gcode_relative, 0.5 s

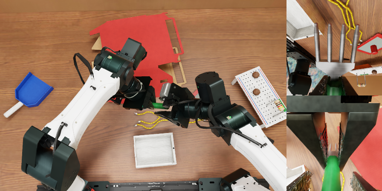R 244 -24 199, 25 78 -58, 95 -32 -3, 42. L 254 2 186, -20 -53 -82, 94 -33 -2, 16. Camera 29 36 910, 33 -1 -94, -3 -100 0

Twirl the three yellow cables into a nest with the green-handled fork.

T1 G91 G1 X-0.3 Y-0.5 Z-2.6 A-0.1 B0.6 C0.0 S0.0
T2 G91 G1 X0.0 Y0.0 Z0.0 A0.0 B0.0 C0.0 S0.0
